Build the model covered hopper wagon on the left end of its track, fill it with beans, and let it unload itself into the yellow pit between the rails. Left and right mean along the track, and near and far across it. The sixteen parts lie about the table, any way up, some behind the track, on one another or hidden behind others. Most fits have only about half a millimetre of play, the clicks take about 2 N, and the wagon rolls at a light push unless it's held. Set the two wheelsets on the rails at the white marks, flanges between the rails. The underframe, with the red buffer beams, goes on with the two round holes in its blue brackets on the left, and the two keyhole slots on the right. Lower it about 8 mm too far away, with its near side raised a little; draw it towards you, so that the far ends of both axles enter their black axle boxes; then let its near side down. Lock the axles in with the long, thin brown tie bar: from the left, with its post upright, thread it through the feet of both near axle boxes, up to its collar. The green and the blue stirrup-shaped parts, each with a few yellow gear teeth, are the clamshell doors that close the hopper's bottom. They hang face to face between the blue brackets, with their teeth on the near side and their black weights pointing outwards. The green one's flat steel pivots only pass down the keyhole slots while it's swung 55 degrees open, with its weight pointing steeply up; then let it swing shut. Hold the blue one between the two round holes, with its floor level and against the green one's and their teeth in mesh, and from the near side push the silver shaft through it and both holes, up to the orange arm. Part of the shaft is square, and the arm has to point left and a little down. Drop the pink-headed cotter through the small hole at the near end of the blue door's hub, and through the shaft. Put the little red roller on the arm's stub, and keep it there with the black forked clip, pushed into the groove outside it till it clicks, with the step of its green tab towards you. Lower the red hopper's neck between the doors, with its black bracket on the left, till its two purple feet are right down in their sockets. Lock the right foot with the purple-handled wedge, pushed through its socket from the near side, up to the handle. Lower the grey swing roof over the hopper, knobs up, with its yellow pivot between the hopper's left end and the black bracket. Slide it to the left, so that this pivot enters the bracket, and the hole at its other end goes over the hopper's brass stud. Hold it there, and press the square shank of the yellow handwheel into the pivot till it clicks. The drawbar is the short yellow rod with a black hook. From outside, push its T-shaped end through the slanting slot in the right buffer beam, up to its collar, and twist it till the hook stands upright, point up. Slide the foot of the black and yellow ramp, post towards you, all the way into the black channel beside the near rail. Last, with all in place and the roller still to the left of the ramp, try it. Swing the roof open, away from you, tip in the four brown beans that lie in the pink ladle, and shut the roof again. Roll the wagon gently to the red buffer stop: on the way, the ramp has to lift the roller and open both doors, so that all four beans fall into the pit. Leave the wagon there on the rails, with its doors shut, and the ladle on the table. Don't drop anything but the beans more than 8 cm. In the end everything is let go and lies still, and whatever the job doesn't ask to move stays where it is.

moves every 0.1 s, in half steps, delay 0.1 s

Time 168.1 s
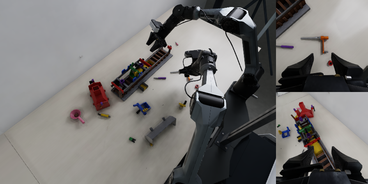C559 R512666426438572471471514595056 L571680391501594534599495510056

L507500511
L505500509
L505500509
L505500509
L504500508
L501498506
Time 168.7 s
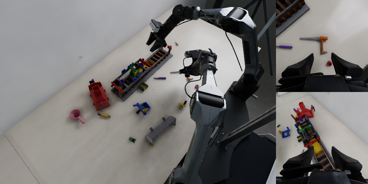C559 R512666426438572471471514595056 L572680391502594535599494510056

hold
hold
hold
hold
L497514510499500502467
L494526523498502503467
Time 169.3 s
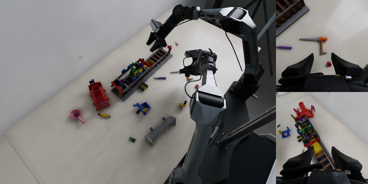C559 R512666426438572471471514595056 L572680392503593536599493510043

L493536528496504502480
L493540522493504502500
L490532512493502502500
L488526508495500503500
L488522506
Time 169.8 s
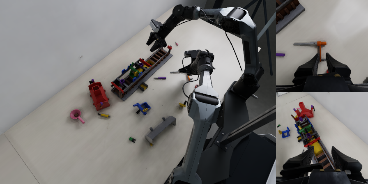C559 R512666426438572471471514595056 L573687397503593535599493508024

L489520507
L488516503
L487514500
L487516500
L488518503
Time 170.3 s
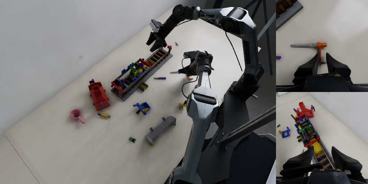C559 R512666426438572471471514595056 L573690399503594535599493508024

L488518503
L487514500
L486508499
L487502500
L488500498
